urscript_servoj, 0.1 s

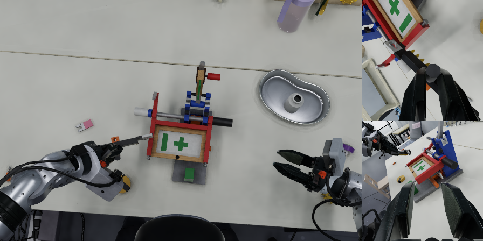R joints 0 -88 19 4 91 1 70, 233 -191 143, 37 92 -11, 80 -38 -46, 31. L joints -11 104 -12 -31 -1 -16 -35, 238 144 117, 40 -47 -79, -52 59 -62, 12. Camera 68 2 925, 29 1 -96, 5 -100 0
servoj([0.0024, -1.5288, 0.3243, 0.0637, 1.5815, 0.0104, 1.2267]) # right
rq_move(159) # right
servoj([-0.1913, 1.8109, -0.2161, -0.5478, -0.0194, -0.2766, -0.6099]) # left
rq_move(218) # left

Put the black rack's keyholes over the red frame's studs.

rq_move(156) # right
servoj([-0.3504, 1.6718, -0.2531, -0.7361, 0.0089, -0.1298, -0.7783]) # left
rq_move(255) # left
